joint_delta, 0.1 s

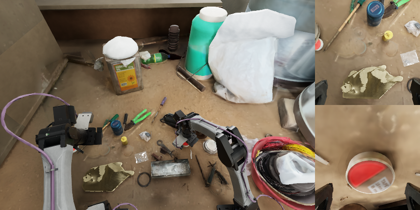R joints 30 129 98 -59 7 -103, 382 -117 39, 6 -10 -99, 74 67 -3, 79. L joints 14 74 91 -79 7 12, 273 358 320, 48 0 -88, 0 -100 0, 90. Camera -61 72 916, 64 -2 -77, -3 -100 -1

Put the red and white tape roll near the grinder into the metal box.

R501508483533499501499
